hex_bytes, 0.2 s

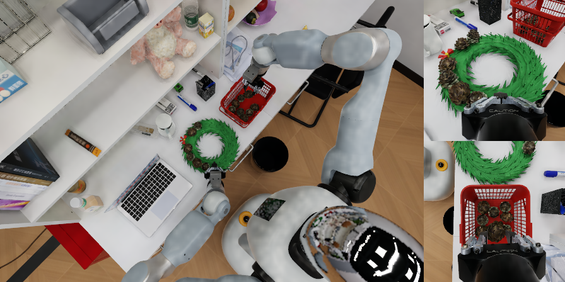R 171 1061 522, -6 100 -6, -77 0 63, 38. L 13 1189 222, -2 74 67, 100 -1 3, 0. Camera 1227, 0 96 27, 100 0 0

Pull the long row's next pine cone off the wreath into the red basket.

80E7FE81B800800800D25800800800800800800FFF
